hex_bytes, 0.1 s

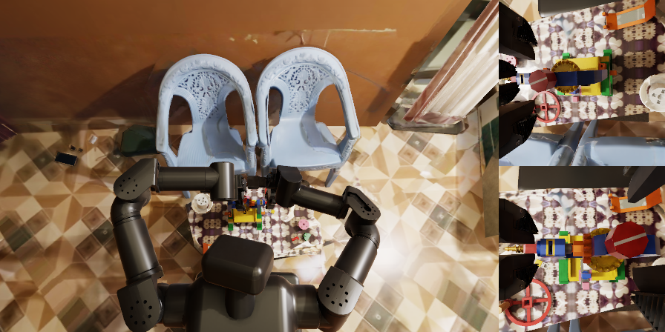R 73 1170 368, -18 98 -11, -1 11 99, 13. L -37 1085 362, 16 98 9, 1 -9 100, 56. Camera 1405, -1 90 43, 100 1 0

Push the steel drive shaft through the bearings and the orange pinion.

7F78027FE800800800FFF800800800800800800529
